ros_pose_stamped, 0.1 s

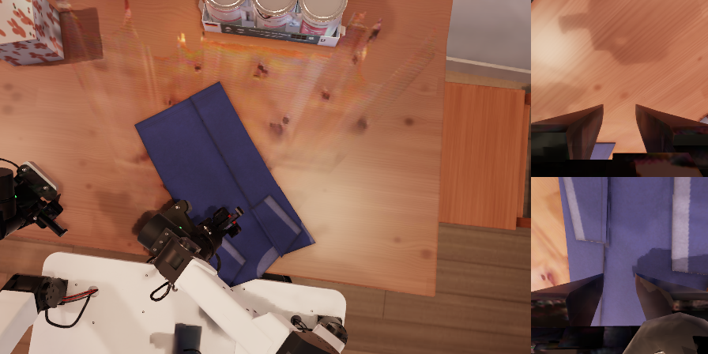R 213 -54 74, 37 -27 -89, -64 62 -46, 32. L 216 311 103, 33 1 -94, 58 79 21, 33. Camera 262 -119 976, 6 0 -100, 16 -99 1
right_pose: {position: {x: 0.2127, y: -0.0535, z: 0.0744}, orientation: {x: -0.387, y: 0.891, z: -0.202, w: 0.122}}
right_gripper: {position: 0.0317}
left_pose: {position: {x: 0.2159, y: 0.3111, z: 0.1026}, orientation: {x: 0.319, y: 0.933, z: 0.060, w: 0.158}}
left_gripper: {position: 0.0325}

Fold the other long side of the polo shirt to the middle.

right_pose: {position: {x: 0.1838, y: -0.0495, z: 0.0651}, orientation: {x: -0.416, y: 0.897, z: -0.100, w: 0.109}}
right_gripper: {position: 0.0327}
left_pose: {position: {x: 0.2158, y: 0.3111, z: 0.1026}, orientation: {x: 0.320, y: 0.932, z: 0.060, w: 0.158}}
left_gripper: {position: 0.0333}
